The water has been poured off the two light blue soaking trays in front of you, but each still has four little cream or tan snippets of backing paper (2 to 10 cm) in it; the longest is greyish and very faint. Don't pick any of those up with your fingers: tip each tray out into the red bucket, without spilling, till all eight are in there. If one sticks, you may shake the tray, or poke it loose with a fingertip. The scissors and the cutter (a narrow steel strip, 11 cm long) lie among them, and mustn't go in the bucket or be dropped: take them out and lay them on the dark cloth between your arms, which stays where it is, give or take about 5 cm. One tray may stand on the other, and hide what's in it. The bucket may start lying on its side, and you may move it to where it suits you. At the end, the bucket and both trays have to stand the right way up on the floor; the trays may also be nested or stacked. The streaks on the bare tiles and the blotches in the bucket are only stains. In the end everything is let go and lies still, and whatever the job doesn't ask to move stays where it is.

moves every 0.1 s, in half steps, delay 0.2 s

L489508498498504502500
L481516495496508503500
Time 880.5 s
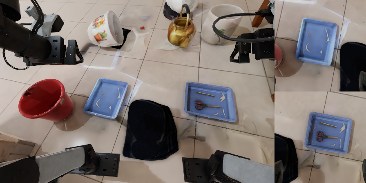C558 R572569316504589546600498494098 L436568324505588548600499493098

L462534491491516508500
L451546488490524510500
L462540491491526508500
L462542492492530510500
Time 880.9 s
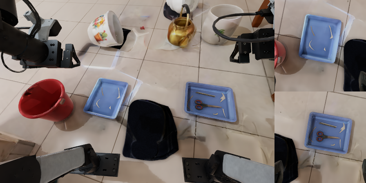C558 R572569316504589546600498494098 L431571323503589545600501492098

L456544494492534510500
L446552491490536512500
L463536498493532507500
L465536496494532509491
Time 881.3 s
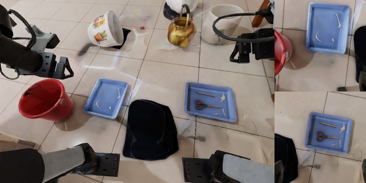C558 R572569316504589546600498494098 L422579320502593537598505482098

L457540495494534509491
L444552492492534512500
L461540497493530507500
L462540492493530507471
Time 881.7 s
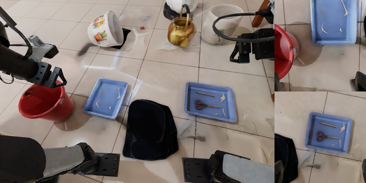C558 R572569316504589546600498494098 L413586319501595531595509470090

L452542492494532511471
L439554488490532512487
L458540491492528510500
L456542490490528510500
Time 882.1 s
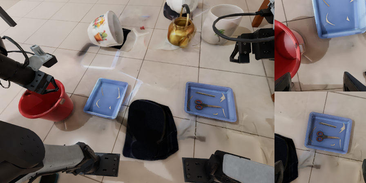C558 R572569316504589546600498494098 L405593317501596527590511458061

L447544489490530512500
L434556485486532515500
L453544488488526510500
L455542488490526510500
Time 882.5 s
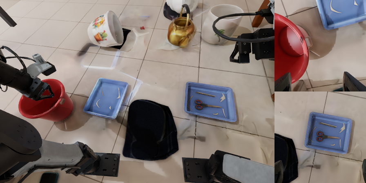C558 R572569316504589546600498494098 L397600316498598521584513447061

L447546487490528512500
L440556484486528513500
L449560485486528511500
L459552487489524508500
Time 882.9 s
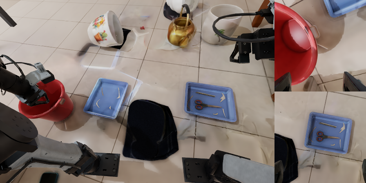C558 R572569316504589546600498494098 L388607314494599516577515437061

L468544489491520506500
L476536492492516503500
L483532495494512503500
L489530496496508501500
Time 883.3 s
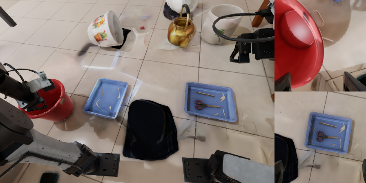C558 R572569316504589546600498494098 L382615313491599511569514429061

L491528497
L493526497
L493524497
L496522499
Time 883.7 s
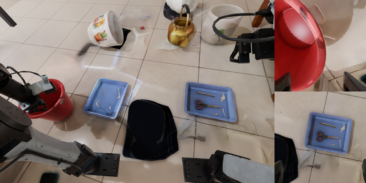C558 R572569316504589546600498494098 L380619312490599510567514427061

L496524499
L498520498
L500514498
L498508498
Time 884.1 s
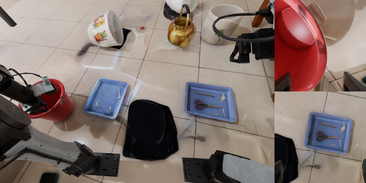C558 R572569316504589546600498494098 L379621312490599510566514426061

L498508498
L498508500
L498508498
L500506498
hold
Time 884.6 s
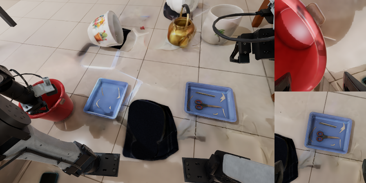C558 R572569316504589546600498494098 L379622312490599509566513426061

hold
hold
L496520499
L491540495
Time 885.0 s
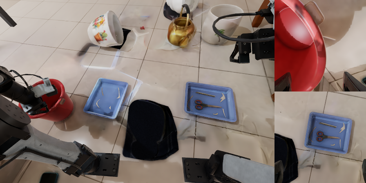C558 R572569316504589546600498494098 L379622312491599509566513426061

L493562493
L495574495
L500566500
L502554502
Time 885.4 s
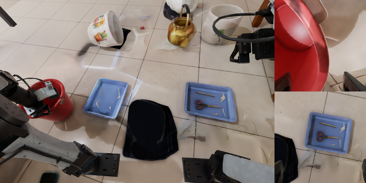C558 R572569316504589546600498494098 L377630312490599510566514426061

L503534504
L501522504
L503510504502502500475
L503504504502502500475
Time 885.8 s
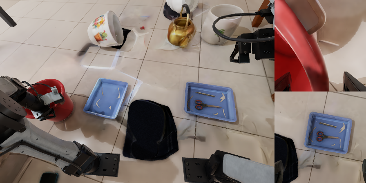C558 R572569316504589546600498494098 L377639312490599509566513426061

L503500504502502500489
L503498504
L503498504
L503498504
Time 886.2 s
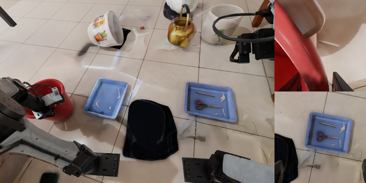C558 R572569316504589546600498494098 L376640312490599509566513426037

L503496504502500500464
L503496504502500500464
L502496502500500500489
L502496502
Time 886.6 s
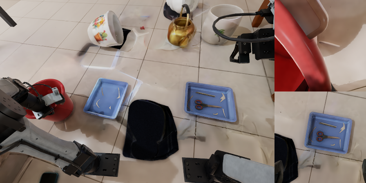C558 R572569316504589546600498494098 L376640312490599510565514425008

L502496502
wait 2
L498496500
L498496500
L498496500
L498488500
L498478500
L496462503
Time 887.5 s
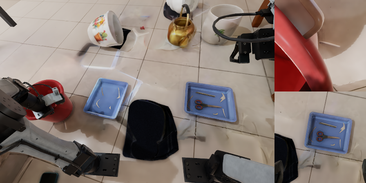C558 R572569316504589546600498494098 L377640312490599510565514425005

L491444508
L488440510507500505496
L480438516510500508496
L478444522512500512496
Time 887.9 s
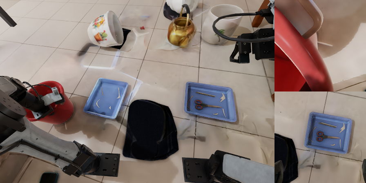C558 R572569316504589546600498494098 L379638310495600505566507425005

L474450527515502514496
L472452527515502516496
L472452527515502516496
L472452527515502516496
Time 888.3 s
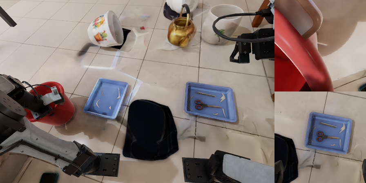C558 R572569316504589546600498494098 L380637309498600503566504425005

L472452527515500516496
L476458523513500514496
L483472517510500510496
L491490508505500505496
L498502502
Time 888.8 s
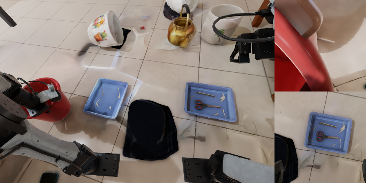C558 R572569316504589546600498494098 L377632311492599508566511426005

hold
hold
hold
L502504500
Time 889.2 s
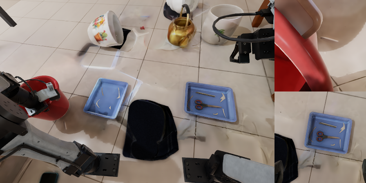C558 R572569316504589546600498494098 L377631312490599509566513426005

L502504498
L502504498
L502504498
L504504497
L504504497
L513496496500504498496
L525490494500508498496
L551478487498516498496
L574466483498522498496
L571472486497524496496
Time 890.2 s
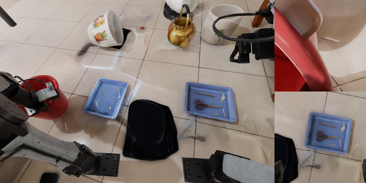C558 R572569316504589546600498494098 L377630312490599510565515426005

L571474487498526498496
L575478487496528499496
L590476482493530497496
L569484486495524497496
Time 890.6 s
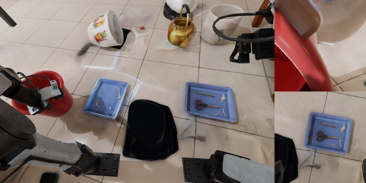C558 R572569316504589546600498494098 L387623311490599513557516420005

L565486489496524499496
L573488487493526497496
L589484484491530497496
L567490488493524497496
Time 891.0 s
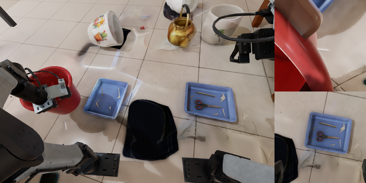C558 R572569316504589546600498494098 L399618310492599514547516413005

L564492493496524499496
L572496493494524499496
L588496491491530497496
L565498490492520499496
